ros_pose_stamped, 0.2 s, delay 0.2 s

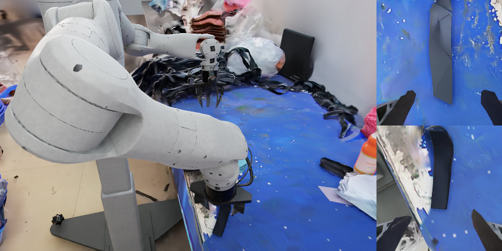R 266 -316 109, 12 21 -97, 88 -48 1, 67. L 415 262 106, -3 -25 -97, -99 11 0, 69. Camera 75 -765 683, 19 82 -54, 97 -23 0
right_pose: {position: {x: 0.2658, y: -0.3164, z: 0.1090}, orientation: {x: -0.855, y: -0.504, z: -0.108, w: 0.059}}
right_gripper: {position: 0.0668}
left_pose: {position: {x: 0.4152, y: 0.2623, z: 0.1058}, orientation: {x: 0.661, y: -0.740, z: 0.084, w: 0.094}}
left_gripper: {position: 0.0695}

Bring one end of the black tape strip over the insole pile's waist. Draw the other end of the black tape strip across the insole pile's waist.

right_pose: {position: {x: 0.2626, y: -0.3238, z: 0.1073}, orientation: {x: -0.848, y: -0.516, z: -0.102, w: 0.059}}
right_gripper: {position: 0.0665}
left_pose: {position: {x: 0.4171, y: 0.2649, z: 0.1063}, orientation: {x: 0.663, y: -0.738, z: 0.083, w: 0.091}}
left_gripper: {position: 0.0688}
